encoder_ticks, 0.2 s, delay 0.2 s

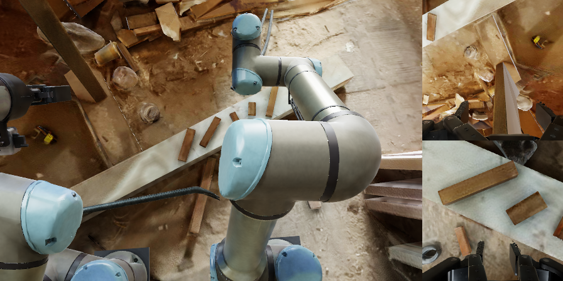R joints 84 -66 105 -129 -98 -54, 581 -194 129, -3 -14 -99, -75 66 -7, 35. L joints 73 -126 111 -104 -82 -15, 381 293 512, 50 0 -87, -1 100 0, 87. Camera 75 -1 1067, 32 -6 -95, -7 -100 4
3004,1297,3242,580,932,1439,35,2879,614,3312,861,1116,1882,87

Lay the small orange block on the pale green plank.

3000,1415,3138,554,884,1220,35,2879,614,3312,861,1116,1882,87
